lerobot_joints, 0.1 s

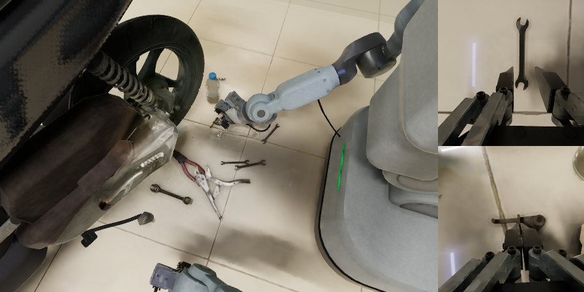R joints -54 78 -8 66 51 -17 41, 495 -152 14, 57 -14 -81, -23 -97 0, 3. L joints 34 -28 41 -74 -87 27 -13, 426 446 69, 31 0 -95, 1 -100 0, 24. Camera 297 408 956, 14 -43 -89, -95 -31 0
{"right_j1.pos": -53.7, "right_j2.pos": 78.0, "right_j3.pos": -8.2, "right_j4.pos": 66.1, "right_j5.pos": 51.1, "right_j6.pos": -16.6, "right_j7.pos": 41.3, "right_grip.pos": 3, "left_j1.pos": 34.2, "left_j2.pos": -27.8, "left_j3.pos": 40.8, "left_j4.pos": -74.3, "left_j5.pos": -87.3, "left_j6.pos": 27.4, "left_j7.pos": -12.6, "left_grip.pos": 24}

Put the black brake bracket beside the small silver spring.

{"right_j1.pos": -54.5, "right_j2.pos": 77.2, "right_j3.pos": -7.6, "right_j4.pos": 69.8, "right_j5.pos": 51.6, "right_j6.pos": -18.5, "right_j7.pos": 43.1, "right_grip.pos": 0, "left_j1.pos": 34.2, "left_j2.pos": -27.8, "left_j3.pos": 40.8, "left_j4.pos": -74.3, "left_j5.pos": -87.3, "left_j6.pos": 27.4, "left_j7.pos": -12.6, "left_grip.pos": 24}
